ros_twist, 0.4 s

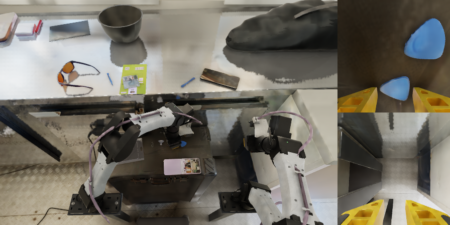R 214 -343 131, 50 2 -86, 4 -100 0, 21. L 273 -10 16, -1 1 -100, -93 -36 0, 35. Camera -126 15 859, 56 -1 -83, -1 -100 1

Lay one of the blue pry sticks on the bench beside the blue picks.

right_twist: {linear: {x: 0.000, y: 0.000, z: 0.000}, angular: {x: 0.00, y: 0.00, z: 0.00}}
right_gripper: {position: 0.020}
left_twist: {linear: {x: 0.012, y: -0.011, z: 0.086}, angular: {x: -0.15, y: -0.13, z: -0.01}}
left_gripper: {position: 0.044}
